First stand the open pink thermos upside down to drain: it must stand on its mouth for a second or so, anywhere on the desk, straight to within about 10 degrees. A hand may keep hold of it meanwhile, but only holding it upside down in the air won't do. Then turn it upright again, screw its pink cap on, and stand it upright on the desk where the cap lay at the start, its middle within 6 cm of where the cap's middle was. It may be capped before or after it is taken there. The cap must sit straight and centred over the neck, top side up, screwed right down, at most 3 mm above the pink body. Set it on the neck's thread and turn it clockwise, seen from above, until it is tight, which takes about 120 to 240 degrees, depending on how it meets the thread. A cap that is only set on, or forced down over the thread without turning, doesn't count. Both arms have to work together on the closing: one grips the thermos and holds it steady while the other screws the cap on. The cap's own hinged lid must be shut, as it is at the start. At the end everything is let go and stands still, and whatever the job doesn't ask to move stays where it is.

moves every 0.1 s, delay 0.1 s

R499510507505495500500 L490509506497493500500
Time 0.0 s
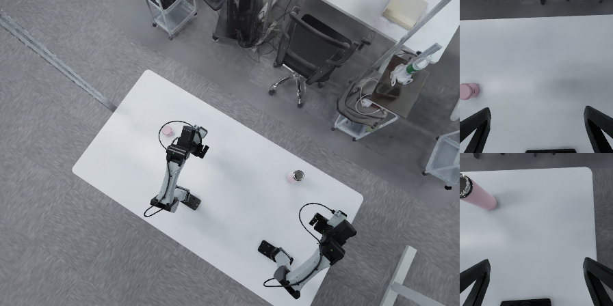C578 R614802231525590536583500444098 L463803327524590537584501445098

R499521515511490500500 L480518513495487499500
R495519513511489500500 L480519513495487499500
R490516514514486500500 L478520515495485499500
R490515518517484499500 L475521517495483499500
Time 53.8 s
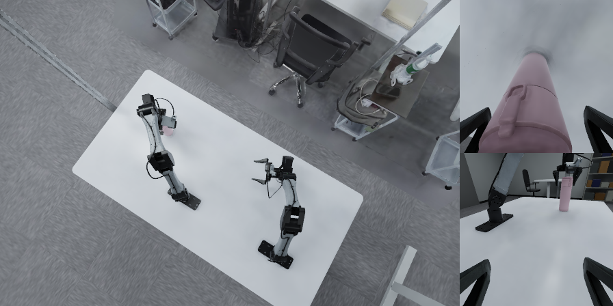C578 R534844297401507515515501599097 L406836360500600502491502400098

R505494503504501498500 L498463501509499504500
R505494503505501498500 L497449502514499505500
R505492506509501497500 L498438500517499506500
R506491509512501497500 L498430499520499507500
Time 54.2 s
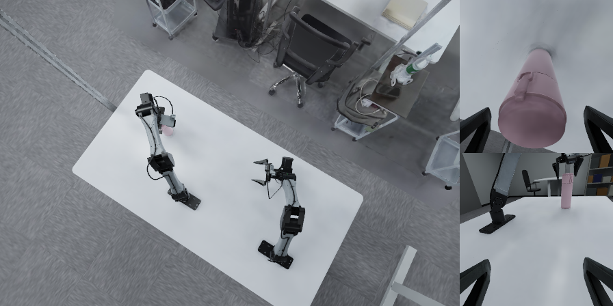C578 R534845295401507514515507599097 L406825361497599512491512401098

R506492509511501497500 L498454498515499505500
R506493509511502497500 L499480497507499503500
R506493509511502497500 L499501497
R505495507507502498500 L499511497
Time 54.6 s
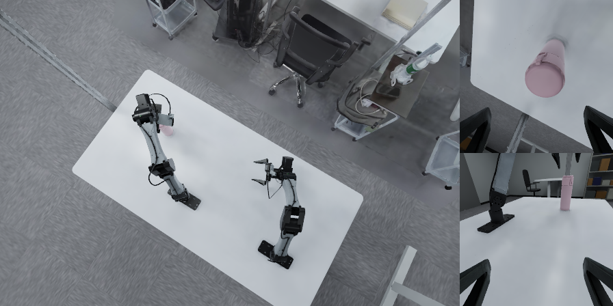C578 R534843297401507515515501599097 L406814361493596526490525404098

R505496503504502498500 L499511497
R505495503504502498500 L499504496
R505494503505501498500 L499498495
R505493504506501498500 L499496496
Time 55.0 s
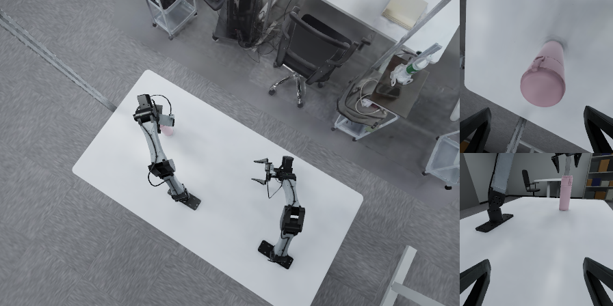C578 R534845296401507515515505599097 L406818361494597523491523403098

R505492505508501497500 L499496496
R506491508511501497500 L499496497
R506491509512501497500 L499497497
R506492510512502497500 L499496497
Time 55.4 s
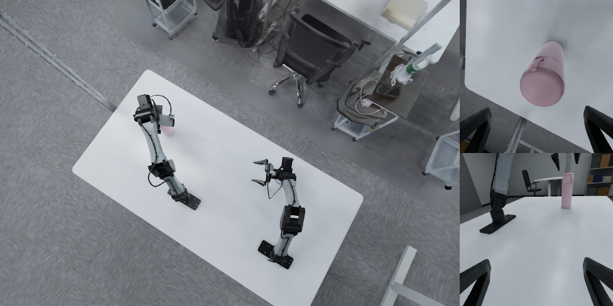C578 R534844295401507514515507599097 L406818361494597524491523403098

R506493509511502497500 L499496497
R505494506507502498500 L499496497
R505495503504502498500 L499496497
R505494503504501498500 L499496497
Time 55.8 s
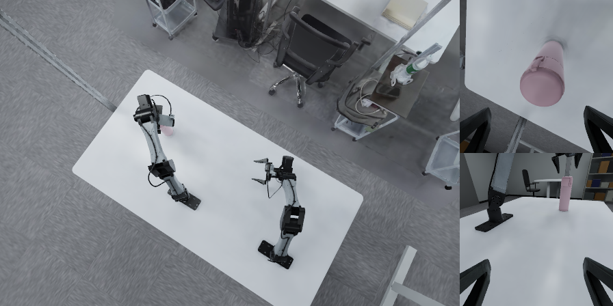C578 R534844296401507515515502599097 L406817361494597524491523403098

R505493504505501498500 L499497497
R505491506509501497500 L499498497
R506490509512501497500 L499500498
R506491509511501497500 L499501499
